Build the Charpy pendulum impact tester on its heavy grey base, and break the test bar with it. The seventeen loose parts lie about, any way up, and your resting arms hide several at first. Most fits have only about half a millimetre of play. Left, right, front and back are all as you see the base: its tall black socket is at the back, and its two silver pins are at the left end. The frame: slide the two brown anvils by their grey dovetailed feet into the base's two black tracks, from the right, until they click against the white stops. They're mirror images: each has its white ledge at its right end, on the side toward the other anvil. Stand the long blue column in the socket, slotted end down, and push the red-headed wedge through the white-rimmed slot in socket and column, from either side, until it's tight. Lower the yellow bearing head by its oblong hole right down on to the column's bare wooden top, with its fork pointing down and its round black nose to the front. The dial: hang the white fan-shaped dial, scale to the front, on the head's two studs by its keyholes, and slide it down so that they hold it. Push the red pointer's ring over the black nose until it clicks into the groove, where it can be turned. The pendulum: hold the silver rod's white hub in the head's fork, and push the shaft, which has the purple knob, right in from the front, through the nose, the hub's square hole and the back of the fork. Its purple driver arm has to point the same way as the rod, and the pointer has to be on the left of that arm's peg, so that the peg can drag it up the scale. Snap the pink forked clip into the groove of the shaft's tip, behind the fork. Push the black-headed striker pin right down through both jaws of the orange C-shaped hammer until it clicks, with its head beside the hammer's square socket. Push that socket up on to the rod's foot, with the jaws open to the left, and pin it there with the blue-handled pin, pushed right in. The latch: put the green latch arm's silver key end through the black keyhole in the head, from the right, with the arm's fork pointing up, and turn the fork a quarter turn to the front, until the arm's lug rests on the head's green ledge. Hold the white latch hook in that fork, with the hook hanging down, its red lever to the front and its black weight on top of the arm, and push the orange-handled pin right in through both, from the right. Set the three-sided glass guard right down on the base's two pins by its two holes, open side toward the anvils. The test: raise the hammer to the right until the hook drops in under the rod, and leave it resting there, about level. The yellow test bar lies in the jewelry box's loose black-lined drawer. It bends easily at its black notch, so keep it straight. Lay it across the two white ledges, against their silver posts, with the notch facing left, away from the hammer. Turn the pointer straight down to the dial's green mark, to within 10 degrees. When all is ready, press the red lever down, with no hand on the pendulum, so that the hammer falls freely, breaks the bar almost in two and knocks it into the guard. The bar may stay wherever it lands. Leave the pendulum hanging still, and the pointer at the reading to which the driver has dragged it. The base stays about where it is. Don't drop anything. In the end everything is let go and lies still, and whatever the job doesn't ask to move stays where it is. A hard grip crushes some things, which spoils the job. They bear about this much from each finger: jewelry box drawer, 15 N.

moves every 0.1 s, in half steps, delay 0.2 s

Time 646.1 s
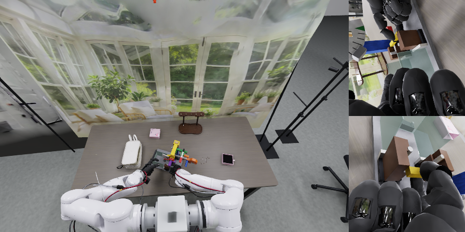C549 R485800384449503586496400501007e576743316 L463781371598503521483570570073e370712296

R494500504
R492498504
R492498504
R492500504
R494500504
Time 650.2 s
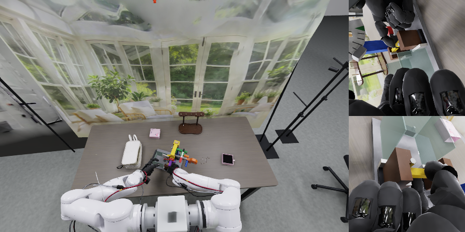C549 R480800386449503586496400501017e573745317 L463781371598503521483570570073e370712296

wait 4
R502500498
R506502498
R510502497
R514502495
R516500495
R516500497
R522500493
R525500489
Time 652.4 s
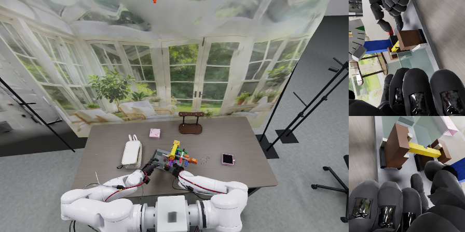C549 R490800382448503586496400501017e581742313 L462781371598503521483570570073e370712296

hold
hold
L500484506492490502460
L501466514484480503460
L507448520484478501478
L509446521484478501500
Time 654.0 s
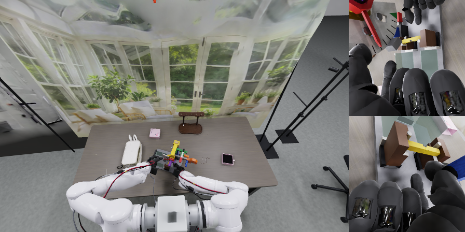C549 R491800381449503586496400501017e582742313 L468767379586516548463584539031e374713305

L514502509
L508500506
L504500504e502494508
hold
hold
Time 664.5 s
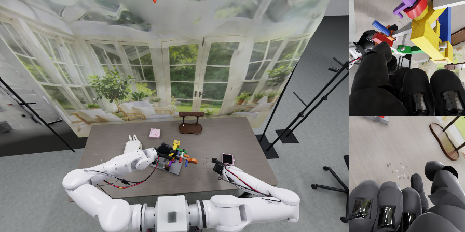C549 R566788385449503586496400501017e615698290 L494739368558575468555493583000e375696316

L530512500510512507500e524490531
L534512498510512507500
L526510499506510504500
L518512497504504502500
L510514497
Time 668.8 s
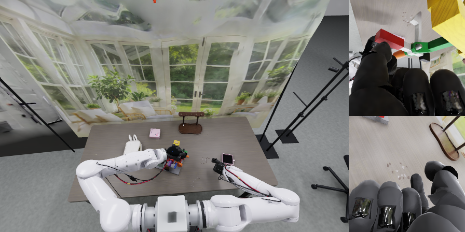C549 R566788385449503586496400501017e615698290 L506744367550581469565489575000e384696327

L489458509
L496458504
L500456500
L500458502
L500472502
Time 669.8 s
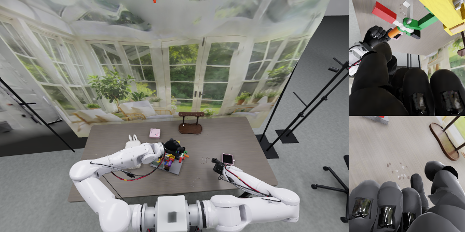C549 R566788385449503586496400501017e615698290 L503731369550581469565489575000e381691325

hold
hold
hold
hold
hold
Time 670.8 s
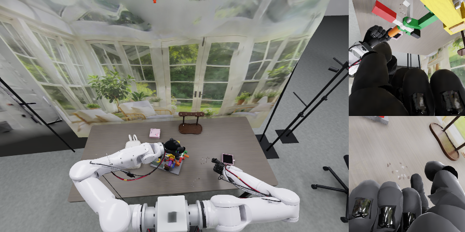C549 R566788385449503586496400501017e615698290 L503730369550581469565488575000e381691325

hold
hold
hold
hold
hold
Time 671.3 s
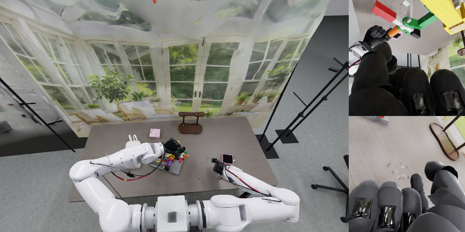C549 R566788385449503586496400501017e615698290 L503730369550581469565488575000e381691325

hold
hold
hold
hold
hold
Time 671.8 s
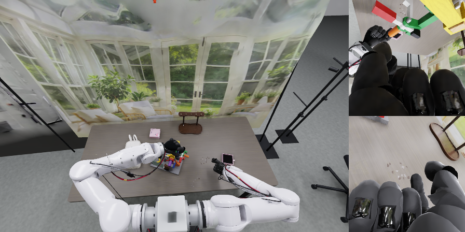C549 R566788385449503586496400501017e615698290 L503730369550581469565488575000e381691325

hold
hold
hold
hold
hold
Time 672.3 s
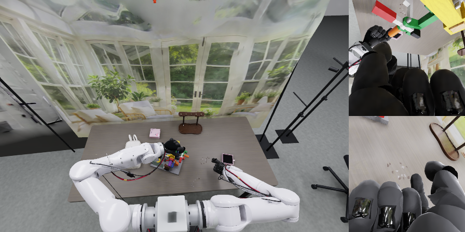C549 R566788385449503586496400501017e615698290 L503730369550581469565488575000e381691325

hold
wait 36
L484488495500500500520
L470476490500500500520
L451478485500500500540
L437488478500500500533
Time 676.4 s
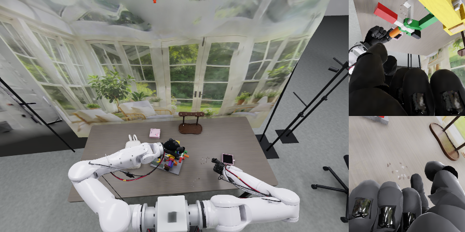C549 R566788385449503586496400501017e615698290 L501729368550581469565489575010e380691323

L437494480500500500519
L437496478500500500505
L437498478
L441498481
L465500490
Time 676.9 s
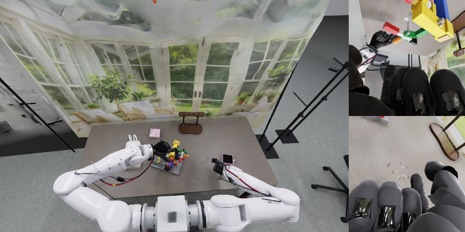C549 R566788385449503586496400501017e615698290 L486726363550581468566489574048e371689309

L470500492
L471500488
L470500490
L476500493
L480500493
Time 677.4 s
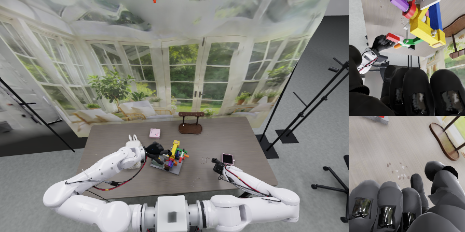C549 R566788385449503586496400501017e615698290 L478725360550581468566489574048e367689299

L482500495
L484502495
L486502495
L486500495
L488500495
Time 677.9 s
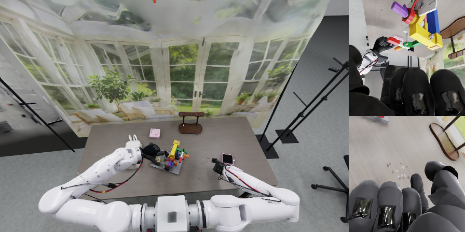C549 R566788385449503586496400501017e615698290 L472725359550581468566489575048e365689293

L494502498
hold
hold
hold
hold
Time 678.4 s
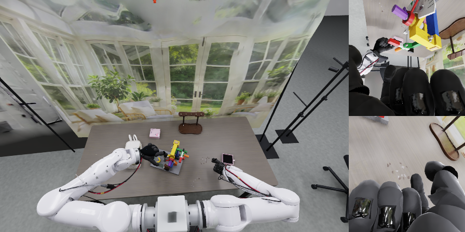C549 R566788385449503586496400501017e615698290 L471725358550581468566489575048e365689291

hold
hold
hold
hold
hold
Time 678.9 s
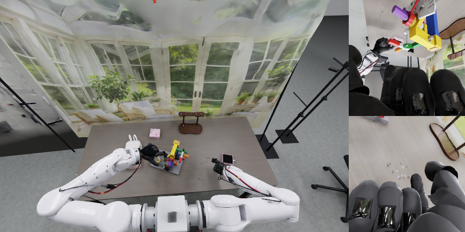C549 R566788385449503586496400501017e615698290 L471725358550581468566489575048e365689291

hold
hold
hold
hold
hold
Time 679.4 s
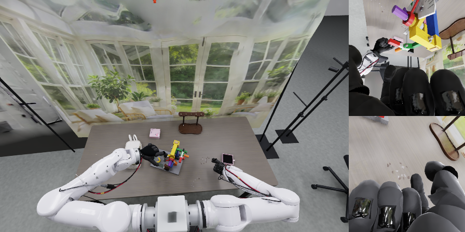C549 R566788385449503586496400501017e615698290 L471725358550581468566489575048e365689291

done
